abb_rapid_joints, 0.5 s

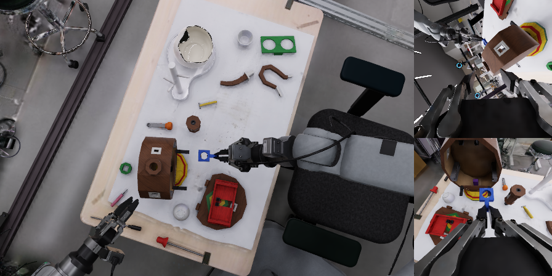R joints -26 -14 -36 119 74 -11 -15, 414 -308 143, 57 42 -71, 60 -80 0, 9. L joints -23 -50 77 -82 50 -36 -31, 511 -72 234, 1 -97 -26, 38 24 -89, 56. Camera 399 -233 1037, 8 -11 -99, -78 -62 1
T_ROB_R: MoveAbsJ [-25.6,-13.7,-36.0,119.2,73.9,-11.1,-14.9], vmax, fine, tool0;
T_ROB_R: g_MoveTo 9.4;
T_ROB_L: MoveAbsJ [-23.4,-50.2,76.7,-81.8,50.3,-36.1,-31.3], vmax, fine, tool0;
T_ROB_L: g_MoveTo 55.6;

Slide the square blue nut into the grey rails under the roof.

T_ROB_R: MoveAbsJ [-23.8,-12.7,-33.1,122.4,76.9,-16.2,-11.9], vmax, fine, tool0;
T_ROB_R: g_MoveTo 0.0;
T_ROB_L: g_MoveTo 56.1;
